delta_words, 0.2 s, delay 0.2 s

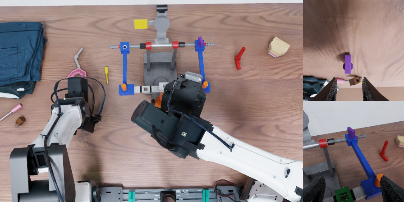R 100 636 276, 32 32 89, 95 -5 -32, 59. L -310 840 225, -58 81 8, -13 0 -99, 26. Camera 891, 0 94 33, 100 0 0

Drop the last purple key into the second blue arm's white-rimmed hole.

R right 1 down 4 near 5 tipnear 1 ccw 1 open 1 L left 8 down 22 near 7 tipnear 3 cw 2 open 1
